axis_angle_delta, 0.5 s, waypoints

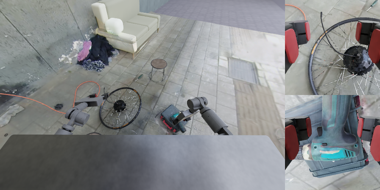R 504 -395 163, 6 3 -100, -38 93 1, 106. L 714 420 345, 76 1 -65, 2 -100 1, 106. Base. Camera 135 -2 1160, 58 0 -81, 0 -100 1

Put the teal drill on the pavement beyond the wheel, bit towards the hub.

right position: 0.7 0.1 -1.7; rotation: -0.94 -0.02 -0.33 0.2
base: 0.0 0.0 0.0
